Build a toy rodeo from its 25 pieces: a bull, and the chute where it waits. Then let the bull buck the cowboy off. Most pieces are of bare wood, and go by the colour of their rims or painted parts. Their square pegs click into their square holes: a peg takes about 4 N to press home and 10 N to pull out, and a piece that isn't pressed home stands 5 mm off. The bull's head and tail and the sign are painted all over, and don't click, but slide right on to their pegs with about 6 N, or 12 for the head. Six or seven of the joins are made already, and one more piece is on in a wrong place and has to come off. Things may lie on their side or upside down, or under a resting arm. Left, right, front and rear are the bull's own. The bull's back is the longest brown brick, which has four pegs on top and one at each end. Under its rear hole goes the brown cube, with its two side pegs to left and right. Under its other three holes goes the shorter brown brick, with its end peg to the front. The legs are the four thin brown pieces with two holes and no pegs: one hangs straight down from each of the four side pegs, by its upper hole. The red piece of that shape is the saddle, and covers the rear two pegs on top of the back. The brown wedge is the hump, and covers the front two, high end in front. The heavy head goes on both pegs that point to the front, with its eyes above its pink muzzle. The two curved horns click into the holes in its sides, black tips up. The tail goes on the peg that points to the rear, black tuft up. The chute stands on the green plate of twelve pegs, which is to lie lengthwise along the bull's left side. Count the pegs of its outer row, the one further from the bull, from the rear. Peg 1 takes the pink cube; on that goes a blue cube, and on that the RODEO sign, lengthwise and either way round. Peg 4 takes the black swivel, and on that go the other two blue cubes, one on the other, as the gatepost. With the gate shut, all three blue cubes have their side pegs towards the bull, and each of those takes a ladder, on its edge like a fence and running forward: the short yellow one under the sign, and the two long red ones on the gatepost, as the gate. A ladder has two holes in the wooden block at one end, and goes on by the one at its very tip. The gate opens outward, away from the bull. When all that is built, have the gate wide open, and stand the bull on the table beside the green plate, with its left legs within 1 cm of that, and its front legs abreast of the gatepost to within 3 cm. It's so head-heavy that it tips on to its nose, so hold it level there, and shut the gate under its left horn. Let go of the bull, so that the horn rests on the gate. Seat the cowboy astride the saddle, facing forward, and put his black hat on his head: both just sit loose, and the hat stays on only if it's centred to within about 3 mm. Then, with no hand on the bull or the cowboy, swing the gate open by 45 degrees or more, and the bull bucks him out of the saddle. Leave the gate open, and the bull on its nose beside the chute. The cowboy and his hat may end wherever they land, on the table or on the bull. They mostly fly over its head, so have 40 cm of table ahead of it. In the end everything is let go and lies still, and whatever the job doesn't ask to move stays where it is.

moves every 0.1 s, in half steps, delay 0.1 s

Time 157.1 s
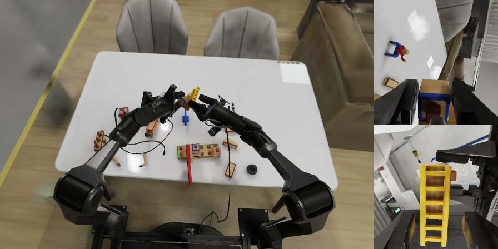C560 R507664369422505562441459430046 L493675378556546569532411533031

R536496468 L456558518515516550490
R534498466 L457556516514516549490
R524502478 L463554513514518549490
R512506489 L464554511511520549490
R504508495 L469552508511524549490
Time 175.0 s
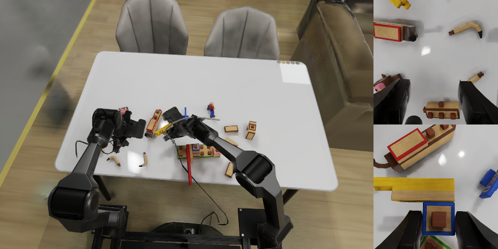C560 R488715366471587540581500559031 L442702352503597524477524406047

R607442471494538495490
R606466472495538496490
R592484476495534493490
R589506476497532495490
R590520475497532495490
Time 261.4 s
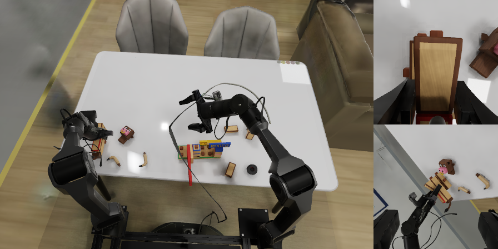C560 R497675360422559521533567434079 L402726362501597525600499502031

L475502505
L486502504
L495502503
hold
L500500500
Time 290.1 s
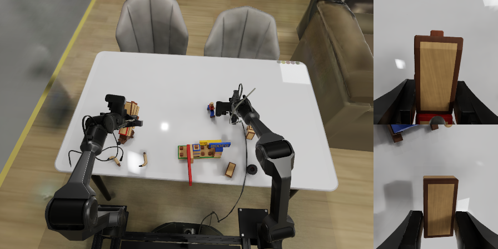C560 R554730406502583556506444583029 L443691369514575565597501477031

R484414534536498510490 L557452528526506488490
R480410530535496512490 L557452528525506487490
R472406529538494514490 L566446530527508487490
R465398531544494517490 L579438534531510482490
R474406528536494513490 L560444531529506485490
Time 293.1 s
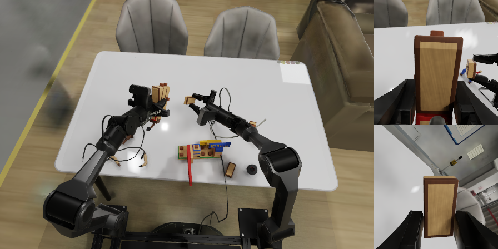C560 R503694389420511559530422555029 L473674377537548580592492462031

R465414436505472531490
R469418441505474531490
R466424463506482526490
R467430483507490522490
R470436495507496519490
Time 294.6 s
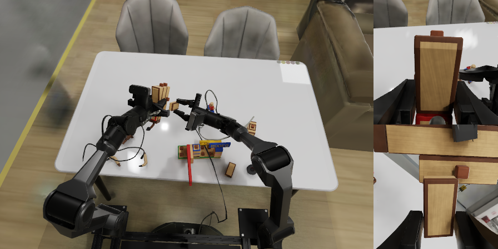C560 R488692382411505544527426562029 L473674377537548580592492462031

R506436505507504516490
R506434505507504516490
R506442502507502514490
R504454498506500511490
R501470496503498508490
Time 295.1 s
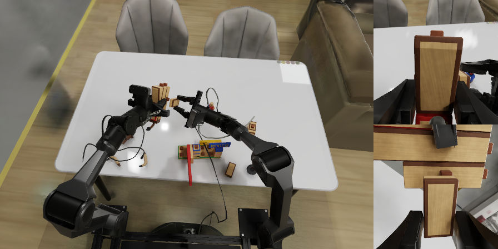C560 R488687383411500546532427560029 L473674377537548580592492462031

R500486497
hold
hold
hold
hold
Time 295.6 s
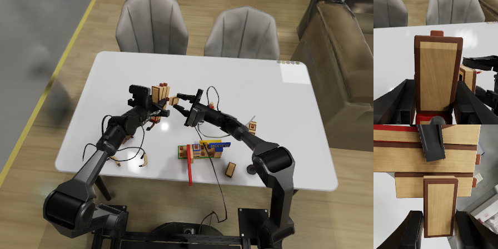C560 R488684383411497546533427559029 L473674377537548580592492462031

R494504500
R489504504497500500490
R489504504
R490508505
R495516506
R496520507
R499520510
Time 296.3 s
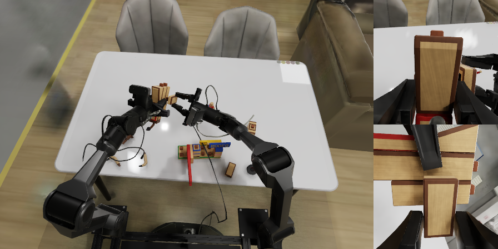C560 R487682382411495545534427559029 L473674377537548580592492462031

R498518511
R499516510
R499514510
R499514507
R499514507
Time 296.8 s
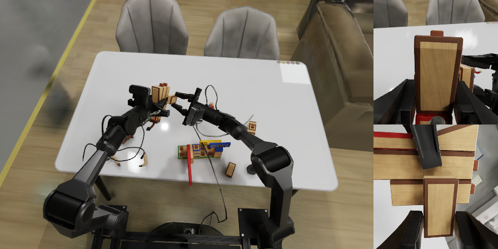C560 R486682383411495545534427559029 L473674377537548580592492462031

R498516506495502496490
R496518505495502496490
R498520506497502495490
R498522506497502495490
R501522508497504495490
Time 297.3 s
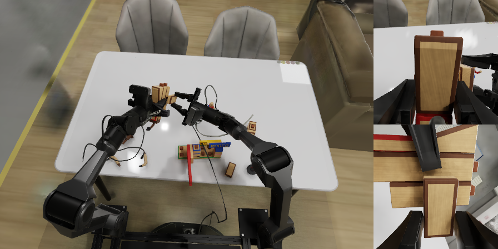C560 R486682383411495545534428560029 L473674377537548580592492462031

R499522510497504495490
R499520510497502495490
R499516510
R499514510
R498516506498502496490
R497520503497502495490
R497522503497504495490
R499522504497504495490
R498524506498504493490
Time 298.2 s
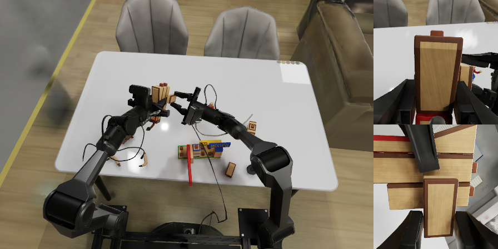C560 R485681383411494545535428560029 L473674377537548580592492462031

R499524507498502493490
R498522509497502495490
R492522509497502495490 L501500498
R489524509497502495490 L505500497
R482526506498502493490 L516502490497504497490
R477528502497500492490 L527504484495508496490
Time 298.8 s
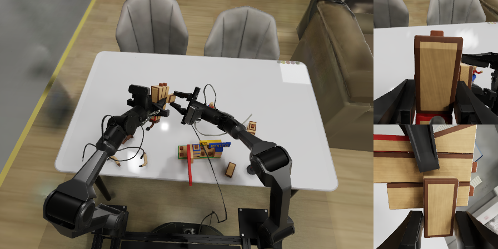C560 R485681384411494545535428560029 L472674377536548580593492463031

R471532496494500489490 L539508476491512495490
R467536490489500488490 L553512466488514492490
R468536491491496489490 L553512466488514492490
R469534490494492489490 L553510466488514492490
R471532491501492493490 L553510466488514492490
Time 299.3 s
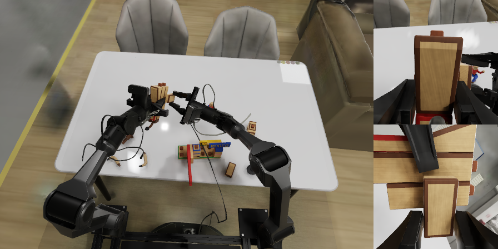C560 R484682384411496545534429561029 L471674378536548580593493463031

R471532491503492497490 L553508466488514492490
R471532491504498498490 L556508466488514492490
R472530489504504498490 L556508466488514492490
R472532489501506493490 L556508466488516492490
R474532488496506489490 L556508466490516494490
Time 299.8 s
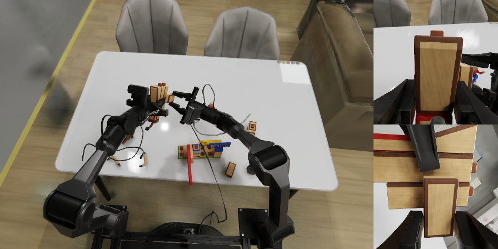C560 R484682384411492544535427559029 L471675378535548580593492464031

R474530488492500485490 L556508466490516494490
R474530488489496482490 L556508466488516492490
R481526494492496488490 L541504474492512493490
R486524498497498492490 L530500481495508496490
R492520501498500496490 L523498486498506496490
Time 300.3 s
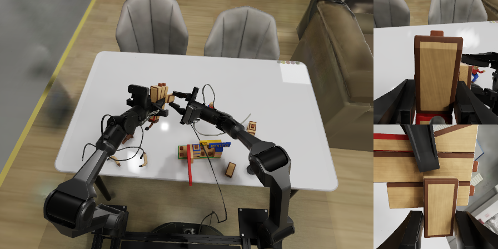C560 R484682384411496546534428560029 L471675378536548580593493463031

R495518503 L516496490498504496490
R496518505500500497490 L515496492500504497490
R498518506 L511496494501502498490
R500516506 L507494495
R502516507500504500490 L504494498501500498490
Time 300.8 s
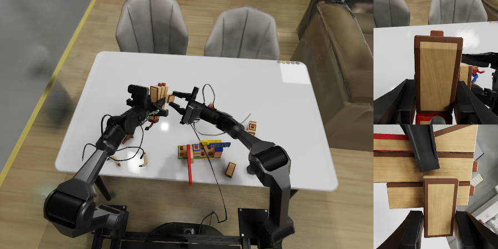C560 R484682384411496545534428560029 L471675378536548580593493463031

R503514505500506503490 L501492498
R503514505501508498490 L501492498
R502516504499506492490 L501494498
R499518502499500492490 L505494497
R497518500498496493490 L510494495
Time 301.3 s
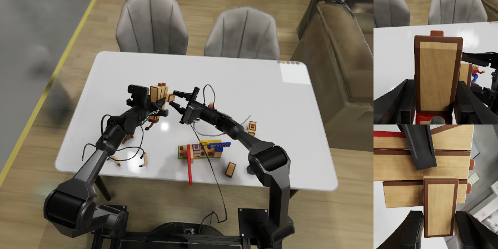C560 R484682385412494547537428559029 L471675378536548580593492463031

R497516500497496495490 L510494495
R496516499497498495490 L510494495
R497516500 L510494495
R499514502 L508492497
R497514500 L508492497
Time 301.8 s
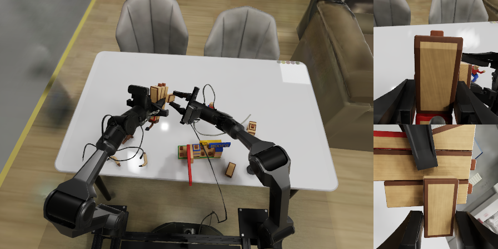C560 R484683385411495546535428560029 L471675378535548580593492464031

R497514500 L508492497
R499514502 L508492497
R499514502 L508494497
R499512502 L505494497
R499510502 L505494497
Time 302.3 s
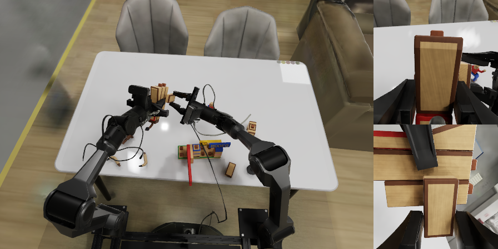C560 R484683385411495546535428560029 L471675378535549580593493464031

R499510502 L505492497
R499508502 L505494497
R499508502 L505494497
R499508502 L504494498
R499508502 L504494498
R499508502 L504494498
R499506502 L504494498
R499506502 L504494498
R499506502 L504496498
R497506500 L504496498
R497506500 L504496498
R497506500 L504496498
R499506502 L504496498
R499506502 L504496498
R497506500 L504496498
R505504497 L504496498
R514504493 L504496498
R518504492 L504496498
R521502491 L501496498
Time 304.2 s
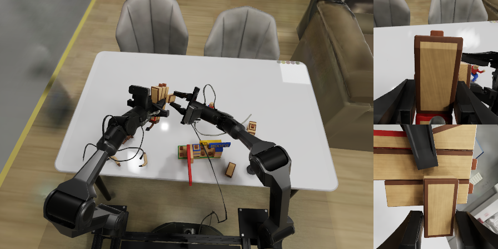C560 R485683384411496546535428560029 L472675378535548580593493463031

R521502491 L497496500
R519504493 L493496502
R520502496502498504490 L492500503
R517496496503498505490 L490502505
R512488495505498507490 L489508506
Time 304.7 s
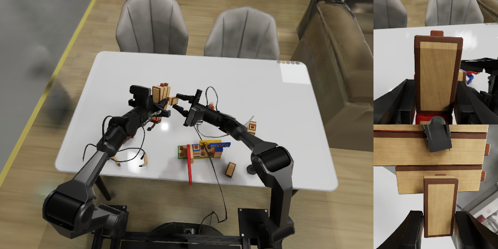C560 R487686384412499547533428561029 L474673377537547580592492462031

R508484494505496507490 L489508506
R508482494503496508490 L490508505
R508478494505496510490 L490508505
R508476494505496510490 L492508503
R508478497503498508490 L495508503
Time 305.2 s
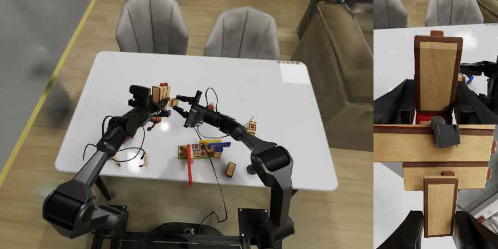C560 R487687383411499546532428561029 L474673377537547580592492462031

R508482499502500507490 L496508502
R507486501 L496508502
R504488501 L499506502
R502490501 L499506502
R500492500 L500506500
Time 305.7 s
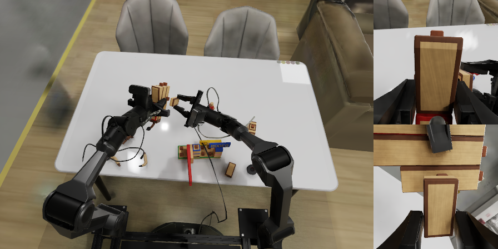C560 R488686383411496545534428561029 L473673377536547580592492463031

R500494500 L500506500
L500506500
L500506500
hold
hold
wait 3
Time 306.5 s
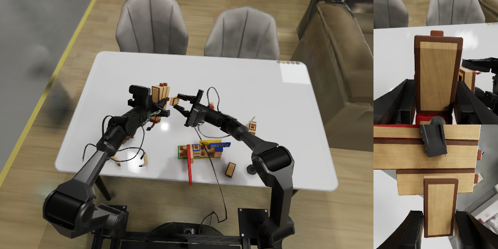C560 R488685383411496546534428560029 L473674377536547580592492463031

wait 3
R498498499
R496496499500500497490
R493494499
R493494499501502496490
R490498499
R489502501
R489504501
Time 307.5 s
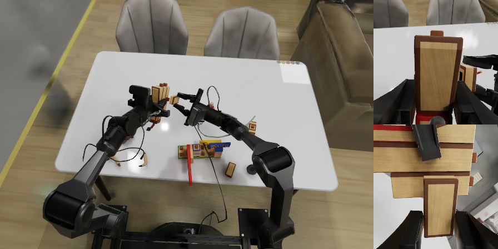C560 R488683383411496546535428560029 L473674377536547580592492463031

R490504502
R492508503
R493512502
R496512505
R496512507
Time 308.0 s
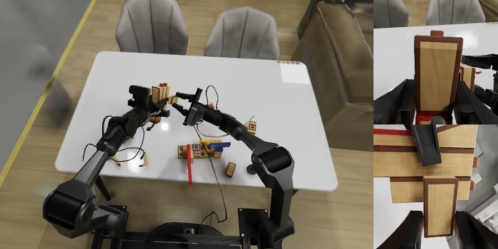C560 R487682383411495546534427559029 L473674377536547580592492463031

R496512507
R496510507
R495512506
R495512503
R493514502
R494516500
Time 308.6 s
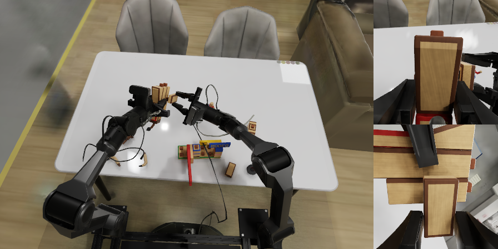C560 R487682383411495546535427559029 L473674377536547580592492463031

R494518500
R495518503
R496518505
R496518507
R496518507
R496514507
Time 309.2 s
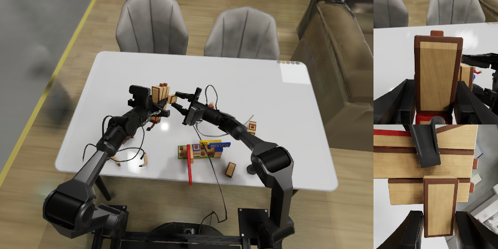C560 R486682383411495546534427559029 L473674377536547580592492463031

R496512505
R495510503
R495512503
R493512502
R495512503
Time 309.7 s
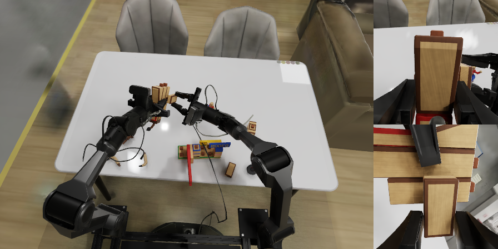C560 R486682384411496546534427559029 L473674377536547580592492463031

R495514503
R495514506
R495512506
R495512506
R495512506
R496514505
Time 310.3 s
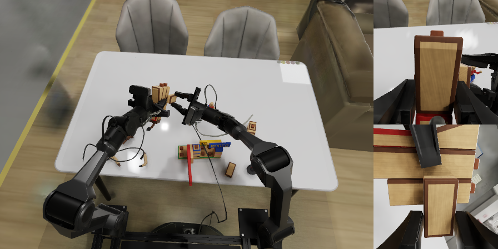C560 R486682384411495546534427559029 L473674377536547580593492463031

R496514505
R497510503
R499506502
hold
hold
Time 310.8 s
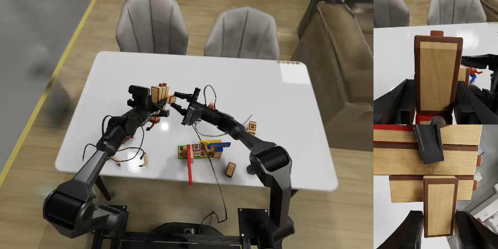C560 R485684384411497546534427559029 L472674377536548580593492463031

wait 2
R505506497
R514508493
R514508493
R511502494
R508492494
R507488495
R505486497
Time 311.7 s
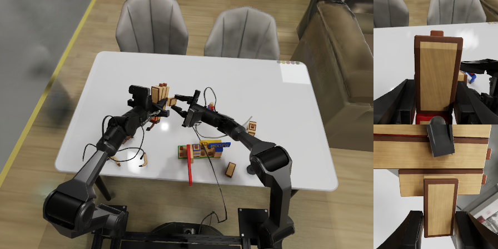C560 R486687383412499547533428561029 L472674377536548580593492463031

R503486497
R501488496
R501492498
R501492498
R500490500
R500490500
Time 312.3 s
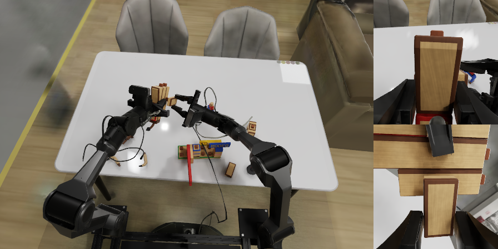C560 R486686384412498547533427560029 L472674377536548580593492463031

R500488500
R500488500
R498488499
R498490496
R497490495
R497492497
R497494497
R498494499
R497494500
R497492500
R496492502
R497492500
R496492499
R494494498
R494496495
R494496498
R496498499
R496498502
R493496502
R494498500
R496498502
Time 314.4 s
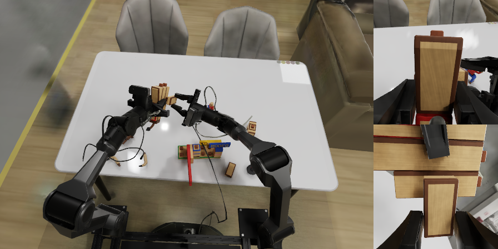C560 R486685384412497547534427559029 L472674377536548580593492463031

R496498502
R496498499
R496498499
hold
hold
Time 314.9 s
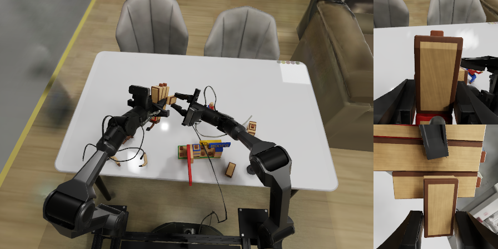C560 R486685384412497547534427559029 L472674377536548580593492463031

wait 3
R507502498
R513502498
R520502496
R521500491
R519500493
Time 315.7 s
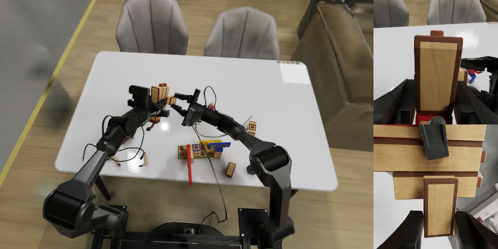C560 R486686384412498547534428560029 L473674377536548580593492463031

R516492493503502500490
R516488490502502501490
R513488490
R511488496
R510490498
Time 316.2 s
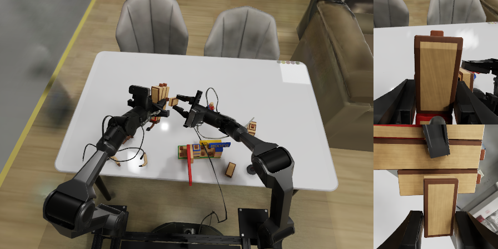C560 R488686383412498547534428561029 L473674377536548580593492463031

R508492499
R508492499
R508492499
R508494499
R506496500
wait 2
